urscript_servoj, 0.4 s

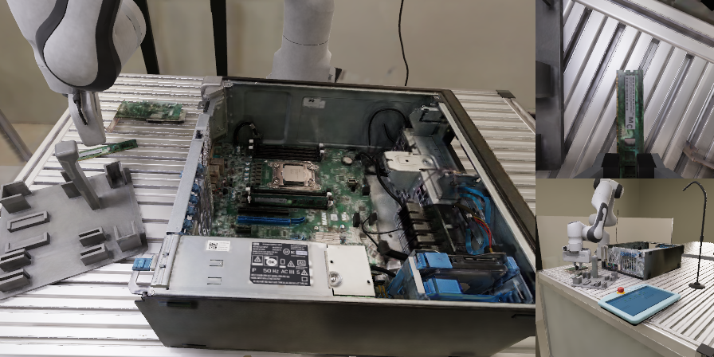R joints 7 34 -39 -133 49 151 17, 395 -301 56, 0 1 -100, -69 -73 -1, 11. Camera 750 189 478, -65 -22 -73, -38 93 5
servoj([0.1265, 0.5985, -0.6749, -2.3129, 0.8543, 2.6412, 0.2956])
rq_move(218)

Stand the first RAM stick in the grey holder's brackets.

servoj([0.0898, 0.6315, -0.6364, -2.2913, 0.8926, 2.6590, 0.2635])
rq_move(214)
